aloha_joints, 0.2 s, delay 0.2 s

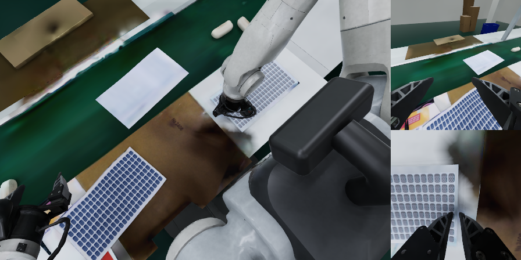R joints -141 73 109 -129 -1 -1 24, 263 -146 28, 1 0 -100, 2 100 0, 16. L joints 129 -42 -152 -122 -39 53 -49, 357 401 245, 76 -32 -57, -39 -92 0, 82. Camera 92 163 752, 25 -22 -94, -66 -75 1
[2.256, -0.738, -2.657, -2.122, -0.679, 0.921, -0.859, 1.00, -2.467, 1.279, 1.896, -2.254, -0.011, -0.012, 0.424, 0.19]

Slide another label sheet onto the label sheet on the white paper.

[2.256, -0.738, -2.657, -2.122, -0.679, 0.921, -0.859, 1.00, -2.390, 1.278, 1.949, -2.273, 0.054, -0.067, 0.456, 0.34]
